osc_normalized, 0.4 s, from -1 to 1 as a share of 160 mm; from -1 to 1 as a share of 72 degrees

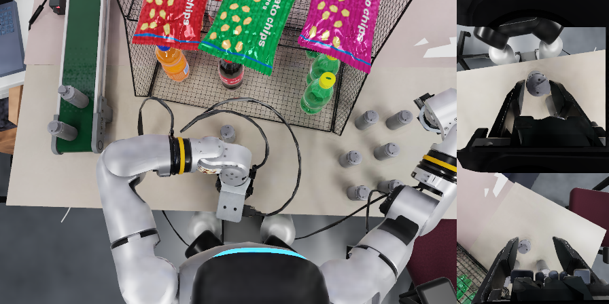R 326 -390 120, 29 -49 -82, -86 -51 0, 59. L 148 31 48, -35 6 -94, 15 99 1, 42. Camera 131 9 707, 17 6 -98, 4 -100 -5

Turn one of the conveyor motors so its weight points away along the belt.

[0.000, 0.000, 0.000, 0.000, 0.000, 0.000, -0.46, 0.088, 0.046, 0.138, -0.019, 0.023, 0.184, -0.47]
